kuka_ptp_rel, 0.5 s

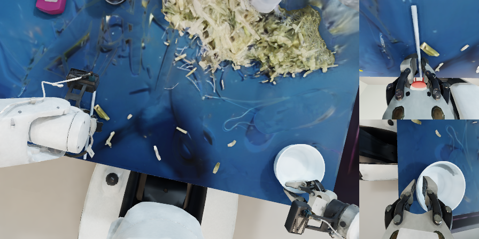R joints -150 -23 107 -113 -102 -34 -19, 161 -281 44, 15 64 -75, 98 1 21, 16. L joints 23 -29 23 -118 -19 51 -23, 207 257 13, 0 1 -100, 1 -100 -1, 8. Camera 295 69 855, -3 -5 -100, 23 -97 4

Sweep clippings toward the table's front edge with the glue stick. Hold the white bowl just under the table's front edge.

R: PTP_REL {A1 -12.19, A2 -7.89, A3 11.31, A4 -7.19, A5 -5.56, A6 -2.28, A7 -2.04}
R: GRIP(0.0)
L: PTP_REL {A1 -2.98, A2 -10.49, A3 3.00, A4 0.69, A5 -14.48, A6 5.81, A7 11.39}
L: GRIP(8.1)
